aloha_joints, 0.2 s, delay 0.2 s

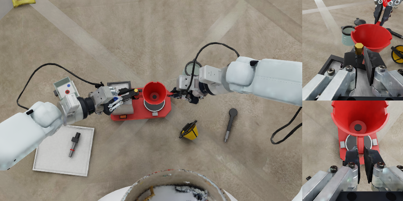R joints 16 52 -100 77 59 7 -21, 447 -78 152, 10 64 -76, 99 -15 0, 8. L joints 9 -48 75 -66 -58 -31 26, 463 37 183, 29 -89 -36, -95 -31 -1, 12. Camera 102 24 1435, 25 -3 -97, -11 -99 0
[0.153, -0.842, 1.305, -1.156, -1.017, -0.548, 0.448, 0.12, 0.278, 0.906, -1.743, 1.346, 1.023, 0.121, -0.368, 0.08]

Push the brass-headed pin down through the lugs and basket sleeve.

[0.151, -0.838, 1.307, -1.159, -1.016, -0.554, 0.451, 0.00, 0.279, 0.906, -1.743, 1.347, 1.023, 0.122, -0.370, 0.00]
